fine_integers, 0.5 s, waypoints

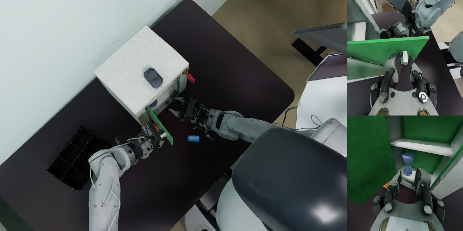R 454 -62 144, 90 42 -5, 42 -91 0, 35. L 382 56 210, -17 -85 -50, -98 20 0, 12. Camera 253 126 1334, 14 -13 -98, -70 -71 0
45364,-6224,14391,-20304,-4575,-19378,3453,38220,5605,20980,13989,-17029,8049,1169

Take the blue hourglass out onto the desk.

53404,-2352,14116,-20283,-4497,-19365,5378,38216,5591,20981,13993,-17026,8051,0
